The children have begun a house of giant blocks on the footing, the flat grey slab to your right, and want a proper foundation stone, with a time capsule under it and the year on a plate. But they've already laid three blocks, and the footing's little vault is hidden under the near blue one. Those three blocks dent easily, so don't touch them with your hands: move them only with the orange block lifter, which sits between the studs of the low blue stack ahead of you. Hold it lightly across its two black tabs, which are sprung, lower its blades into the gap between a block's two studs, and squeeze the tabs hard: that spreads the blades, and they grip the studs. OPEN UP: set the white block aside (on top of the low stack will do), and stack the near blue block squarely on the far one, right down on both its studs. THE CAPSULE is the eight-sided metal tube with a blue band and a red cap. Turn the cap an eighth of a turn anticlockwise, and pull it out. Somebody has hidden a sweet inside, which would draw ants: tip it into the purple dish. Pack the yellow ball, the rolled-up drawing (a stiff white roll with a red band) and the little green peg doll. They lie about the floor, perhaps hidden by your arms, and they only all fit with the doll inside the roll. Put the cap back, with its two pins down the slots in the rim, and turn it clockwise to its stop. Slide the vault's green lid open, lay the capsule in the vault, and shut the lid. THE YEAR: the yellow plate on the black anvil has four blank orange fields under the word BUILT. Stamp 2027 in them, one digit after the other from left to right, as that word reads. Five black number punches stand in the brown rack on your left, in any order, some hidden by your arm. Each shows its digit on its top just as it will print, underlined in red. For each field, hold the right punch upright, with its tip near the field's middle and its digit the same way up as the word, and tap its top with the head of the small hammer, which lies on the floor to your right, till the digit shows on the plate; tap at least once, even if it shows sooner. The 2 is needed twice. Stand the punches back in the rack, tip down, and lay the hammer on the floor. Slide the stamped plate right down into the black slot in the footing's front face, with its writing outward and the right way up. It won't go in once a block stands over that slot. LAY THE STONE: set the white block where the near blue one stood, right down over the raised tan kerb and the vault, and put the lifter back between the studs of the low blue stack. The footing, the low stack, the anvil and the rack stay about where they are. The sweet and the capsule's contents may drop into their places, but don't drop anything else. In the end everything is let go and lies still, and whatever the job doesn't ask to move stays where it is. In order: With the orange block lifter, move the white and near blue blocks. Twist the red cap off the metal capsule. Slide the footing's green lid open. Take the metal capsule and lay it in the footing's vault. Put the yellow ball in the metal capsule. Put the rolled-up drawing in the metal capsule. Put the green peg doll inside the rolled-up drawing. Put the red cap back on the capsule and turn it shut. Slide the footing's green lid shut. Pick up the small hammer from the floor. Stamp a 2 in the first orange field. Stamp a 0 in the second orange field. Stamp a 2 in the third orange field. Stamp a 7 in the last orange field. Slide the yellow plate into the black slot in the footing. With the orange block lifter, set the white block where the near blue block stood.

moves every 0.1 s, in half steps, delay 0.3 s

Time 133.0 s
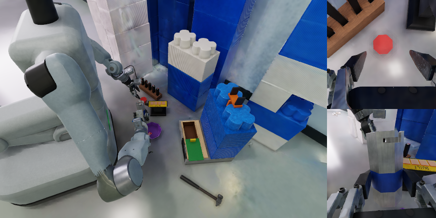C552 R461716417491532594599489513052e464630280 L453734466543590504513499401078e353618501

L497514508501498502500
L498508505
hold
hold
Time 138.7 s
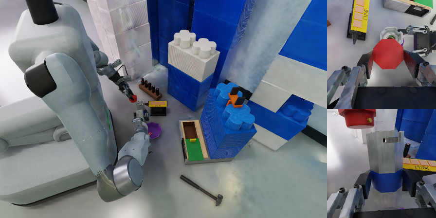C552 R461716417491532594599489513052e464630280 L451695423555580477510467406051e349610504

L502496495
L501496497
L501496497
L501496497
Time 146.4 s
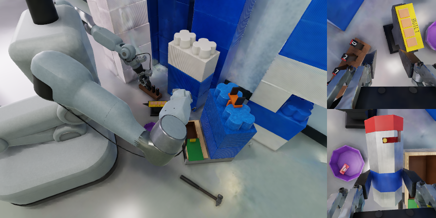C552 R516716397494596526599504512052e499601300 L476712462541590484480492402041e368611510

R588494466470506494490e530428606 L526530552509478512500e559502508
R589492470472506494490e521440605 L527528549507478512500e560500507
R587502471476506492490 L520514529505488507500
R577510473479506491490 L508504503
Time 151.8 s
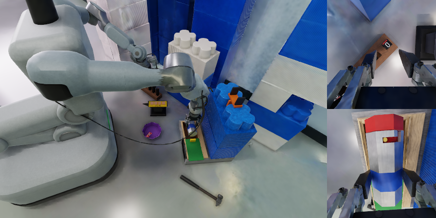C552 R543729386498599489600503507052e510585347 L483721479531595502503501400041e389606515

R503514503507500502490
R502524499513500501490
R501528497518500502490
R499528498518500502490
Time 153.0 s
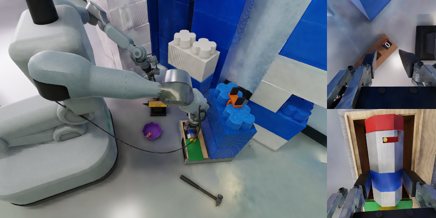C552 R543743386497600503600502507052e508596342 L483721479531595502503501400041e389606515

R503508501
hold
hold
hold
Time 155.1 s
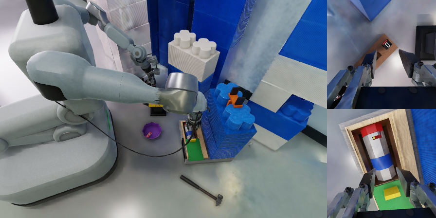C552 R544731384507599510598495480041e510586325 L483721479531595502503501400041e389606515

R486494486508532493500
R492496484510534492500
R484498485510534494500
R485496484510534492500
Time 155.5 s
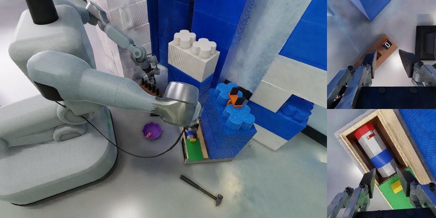C552 R543729381517598514589491456041e508586316 L483721479531595502503501400041e389606515

R486496486510532492500
R484498487510532494500
R486496486510534494500
R488496485510534492500
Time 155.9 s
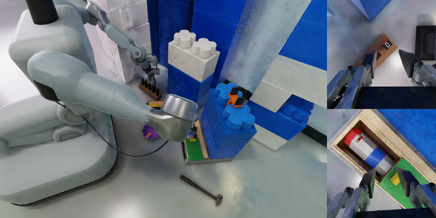C552 R542728377527595515574489434041e506589307 L483721479531595502503501400041e389606515

R486496486510534492500
R485498484510534494500
R485498484510534494500
R487498483508534493500
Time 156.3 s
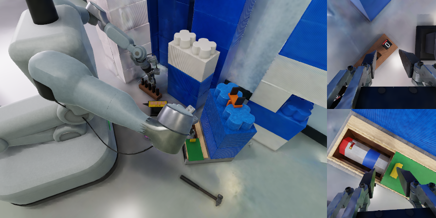C552 R542726374537592514555491417041e503592301 L483721479531595502503501400041e389606515

R486498486509530495500
R489498487509528495500e482530481
R493498488505522496500e484526485
R488500492507522495500
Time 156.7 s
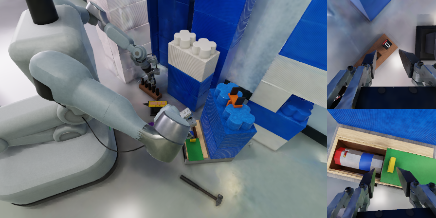C552 R540725371546588510532494405041e500597298 L483721479531595502503501400041e389606515

R491496488508528493500
R489502487505522496500
R492504495502508499500
R496502500
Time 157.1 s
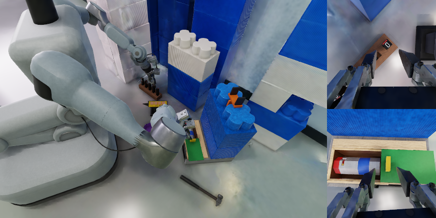C552 R540724369552585506514498401041e497601295 L483721479531595502503501400041e389606515

hold
hold
hold
R508518499
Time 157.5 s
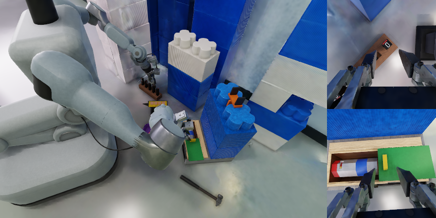C552 R539724368553585504507500400041e497603296 L483721479531595502503501400041e389606515

R519532499
R521534498
R515520499
R510516498
R511516500
R511518500
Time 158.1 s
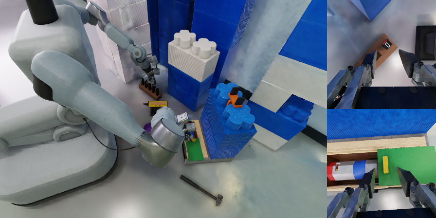C552 R542729368553585504508500400041e497605297 L483721479531595502503501400041e389606515

R509516501
R509514501
R508514499
R508512499
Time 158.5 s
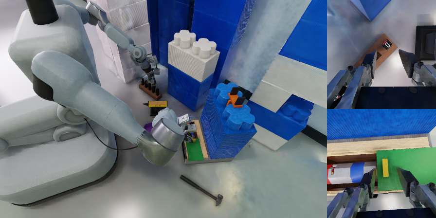C552 R544732368553585504507500400041e497606299 L483721479531595502503501400041e389606515

R504510500
R503506501501500502492
R501502502501500502492e494506496
R502500499500500500484
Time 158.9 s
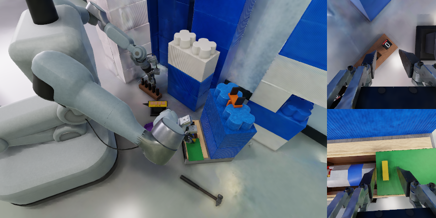C552 R546734368553585504507500400041e497608300 L483721479531595502503501400041e389606515

R501502497500500500484
R499502498500500500484
R501500497500500500485
R501500497500500500487
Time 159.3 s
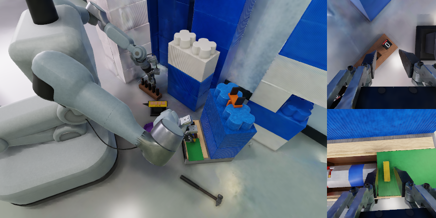C552 R546734368553585504508500400027e497608300 L483721479531595502503501400041e389606515

R500500500500500500490
R499500498500500500492
R499500498500500500495
R501500497500500500495
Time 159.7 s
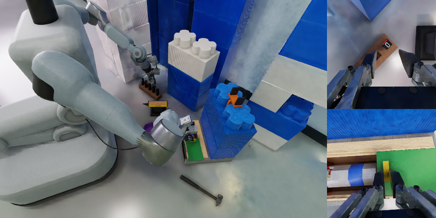C552 R546735368553585504508500400010e496608300 L483721479531595502503501400041e389606515

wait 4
R498500529
R497500559
R496500563
R495500560
R496500568
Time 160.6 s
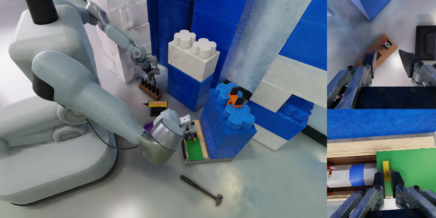C552 R546735371552585504508500400010e497609301 L483721479531595502503501400041e389606515

R496500562e498528539
R497500559e495530538
R497500559
R497500559
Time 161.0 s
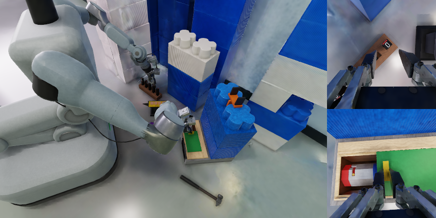C552 R545735383552585504508500400010e499613311 L483721479531595502503501400041e389606515

R498500535
R498500529
R499500530
R499500530
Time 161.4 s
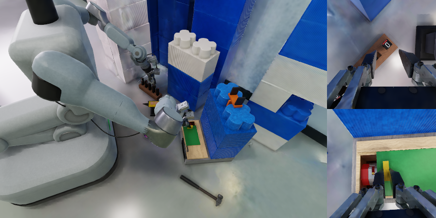C552 R544734394552585504508500400010e499617318 L483721479531595502503501400041e389606515

R499500524
R499500515e494512511
R499500515e493514509
R499502515
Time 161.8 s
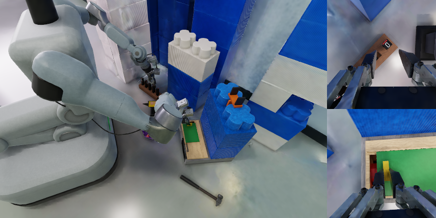C552 R543734399552585504508500400010e499618322 L483721479531595502503501400041e389606515

R500502517
R500500517
R499500515
R500500511499500498530
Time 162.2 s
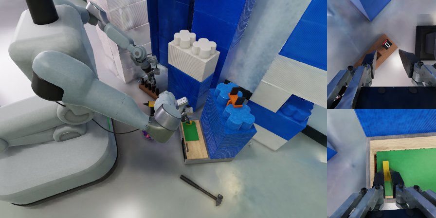C552 R543734401552585504508500400010e498620323 L483721479531595502503501400041e389606515

R500502504499500498530
R499502503500500500524
R498502501498500501508
hold
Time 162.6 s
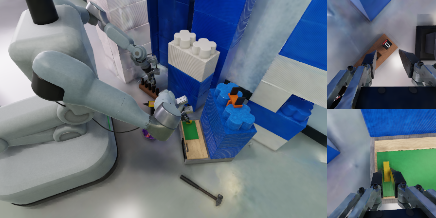C552 R543734404553585504508500400024e498620325 L483721479531595502503501400041e389606515

hold
hold
hold
hold
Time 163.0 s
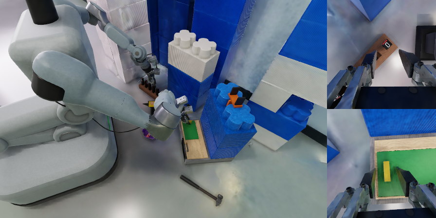C552 R543735404553585504508500400039e498620325 L483721479531595502503501400041e389606515

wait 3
R495470498 L504518500499500496500
R487442494 L511536500
R487428499503502501500 L508548503499500496500
R493458475503506503505 L512548504498500494500
R503486447504510505505e489500442 L508550505499500496500e522508496
R506504427502512506500e482506436 L508548505499500496500e526508494
R505508430502514506500 L505526507
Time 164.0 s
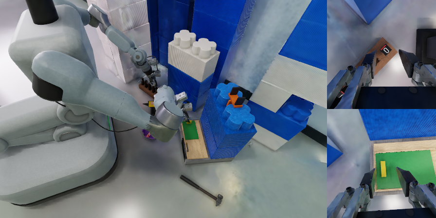C552 R541725402552585503506499400040e500616321 L486727479535594500503499400041e391609514

R505510434502512506500 L499510509
R508512431504512505500
R506508453503508503500
R504508454501510504500
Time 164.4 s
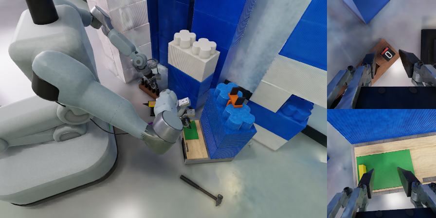C552 R543725388549587499498500400044e497615310 L488734479537593499503498400041e394610513

R505508447502510506500 Le512488504
R510512425502514506500e474502448 Le512486504
R506508448501510504500e478508464
R504508454501508504500
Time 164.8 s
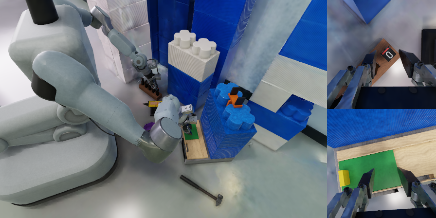C552 R544727377546589497491502400044e495614303 L488734479537593499503498400041e394610513

R506508444501510504500
R511512423501514504500
R507510450501508504500
R507508450501508504500
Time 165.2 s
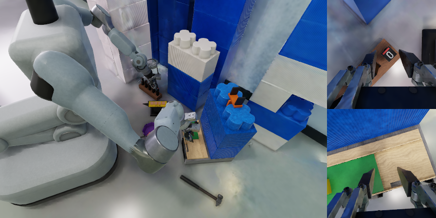C552 R545729365543590495484502401044e492614295 L488734480537593499503498400041e396609514

R508508443502512506500 Le510490503
R511512421500514504500e472500461 Le512488504
R510508447501508502500e477504473
R505510451501510504500
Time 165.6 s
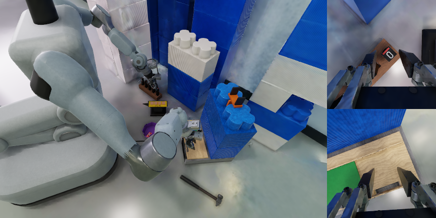C552 R546731354539592493477502403044e489612290 L488734479537593499503498400041e396608514

R508510441504512505500
R513510422501514504500
R508506443499508503500
R507508452501508504500
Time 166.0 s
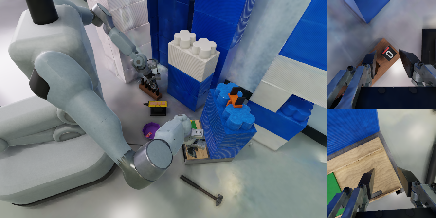C552 R548733343536593491470502405044e485611284 L488734479537593499503498400041e397607514

R508510443504512505500
R514510418500514504500
R509506445499508503500e481504484 Le510490503
R507508450501508502500e482506486 Le511490502
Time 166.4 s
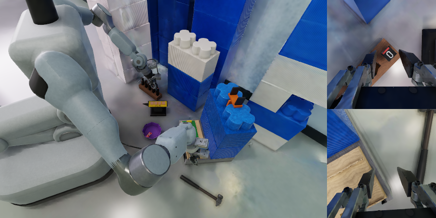C552 R549735331532594490463502407044e483609280 L488734479537593499503498400041e397607514

R505512440502512506500
R511510421500514504500
R513506444501510502500
R507506457501508502500
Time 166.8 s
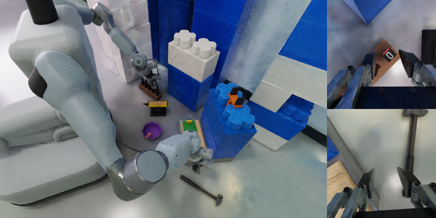C552 R550737320528595488457501410044e480609277 L488734480537593499503498400041e399606514

R505506462501506502500
R506504459501506502500
R504504466501506502500
R505504474
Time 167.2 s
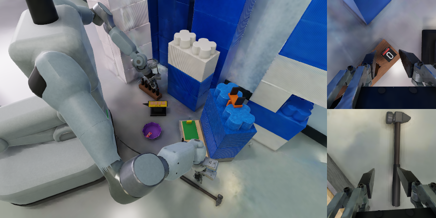C552 R552738309525596487451501413044e479608275 L488734480537593499503498400041e399606514

R503504480501504502500
R502502482
R504500481500504500500
R504500483e492508497 Le509492501
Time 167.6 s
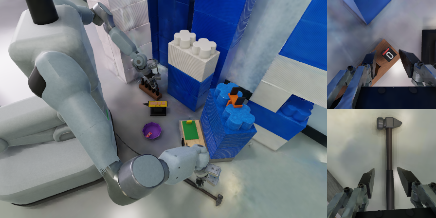C552 R552739303523596486448500415044e478607275 L488734480537593499503498400041e399606514

R504502481500504500500e490508497 Le510492503
R501502487 L503496501
R500500494 L504496500
L504496500
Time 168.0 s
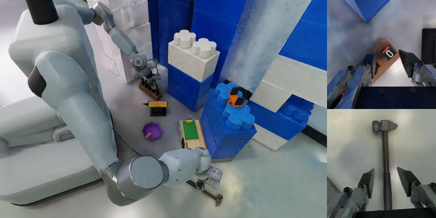C552 R553740300522597486446500416044e478608274 L487734479537593499503498400041e399605514

L504496500
L504496500
L504498500
L504498500
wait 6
L500498500
L499498498502500499500
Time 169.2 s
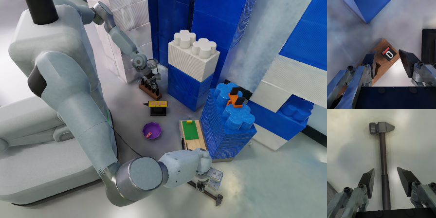C552 R553740299522597486445500416044e477608274 L488734479537593499503498400041e400605515

L499498498502500499460
L499500496500500500460
L497500499500500500472
L497500499500500500477
L497500499500500500477
L498500501500500500477
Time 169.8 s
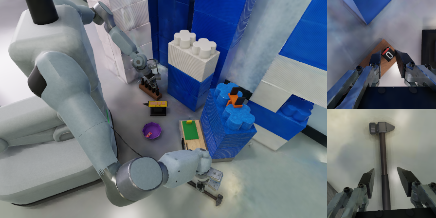C552 R553740299522597486445500416044e477608274 L488733479537593500503498400025e400604515

L498472501
L498444501
L503442501502492499490
L502456499501484497490
L500478494499476498490
L497492499500466500490
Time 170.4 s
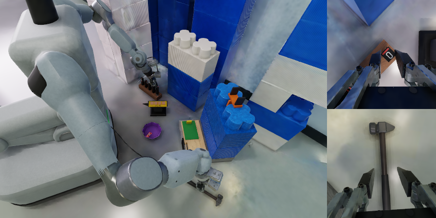C552 R553740299522597486445500416044e477608274 L488727480537593501504499400025e398602516

L499500496500464500490
L500498494500466500490
L499500496500464500490
L499500496500464500490
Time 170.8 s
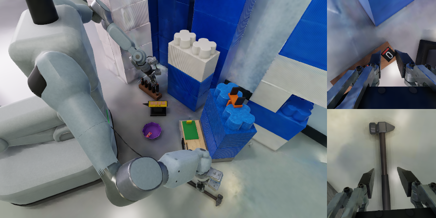C552 R553740299522597486445500416044e477608274 L488723480537593509525500403025e397603516

L498500494500464500490
L499498496500464500490
L499500496500464500490
L500500500500464500490e508534482
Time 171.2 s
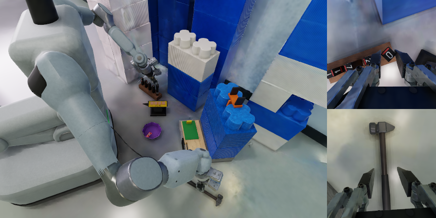C552 R553740299522597486445500416044e477608274 L488723480533593519550500413025e400608513

L500502500500464500490e505536481
L498502501498462501490
L497502499498464501490
L498500501500464500490
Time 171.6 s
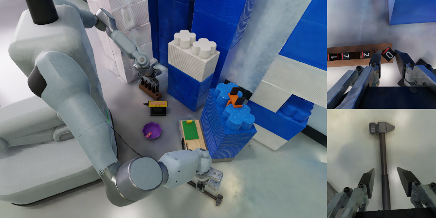C552 R553740299522597486445500416044e477608274 L487723480527592527571500429025e403613510

L494502496500464500490
L494502496500462500490
L492502495500462500490
L492500495500464500490
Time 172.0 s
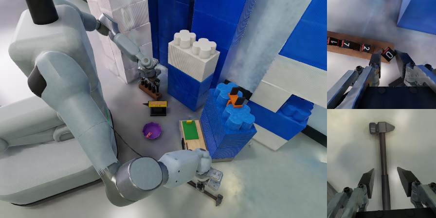C552 R553740299522597486445500416044e477608274 L487723480519593533587500451025e407619506

L491500493500464500490
L491500493500462500490e525508486
L490502491500462500490e525506486
L492500495500464500490
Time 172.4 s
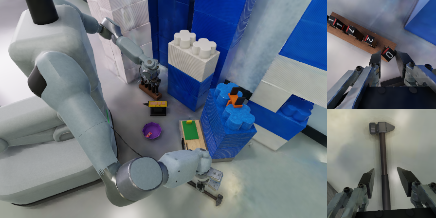C552 R553740299522597486445500416044e477608274 L485722479509592537597500476025e411623502

L495500498500480500490
hold
hold
hold
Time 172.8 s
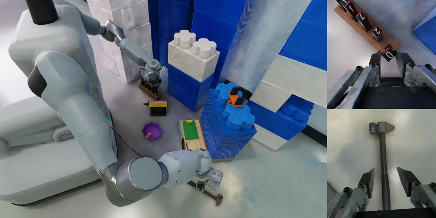C552 R553740299522597486445500416044e477608274 L483723476500593538600499501025e415624500

L506504517
L514508531
L512516525
L503522514
L498528501
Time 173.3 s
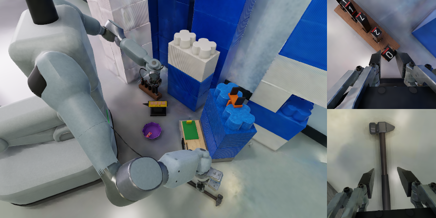C552 R553740299522597486445500416044e477608274 L484723478500593538600499502025e415625499

L497528499
L498520501
L498516501
L497516499
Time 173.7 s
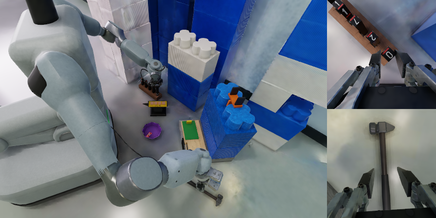C552 R553740299522597486445500416044e477608274 L486727481500592538600499502025e415626498

L497518499
L498518501
L498516501
L496514501
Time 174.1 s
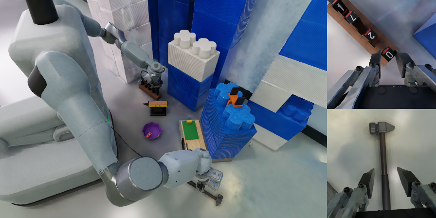C552 R553740299522597486445500416044e477608274 L486730481500592538600499502025e415627497

L496508501
L498504501
hold
hold
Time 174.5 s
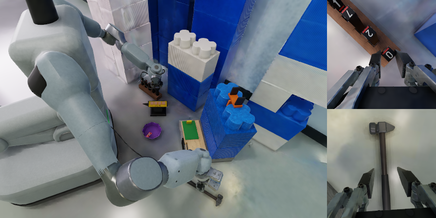C552 R553740299522597486445500416044e477608274 L486733481500592538600499502025e415629496

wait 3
R506522498
R510542494
R510550492
R508542488
R506532489
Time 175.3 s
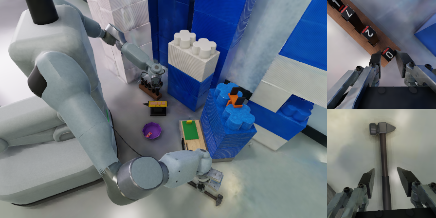C552 R554742299522597486445500416044e477610275 L486733481500593538600499502025e415629496

R503520492
R502516495
R503516497
R504518499
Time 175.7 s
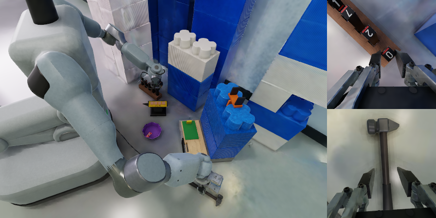C552 R556749297522597486445500417044e479615280 L486733481500593538600499502025e415629496

R503518497
R503516497
R501516497
R502514499
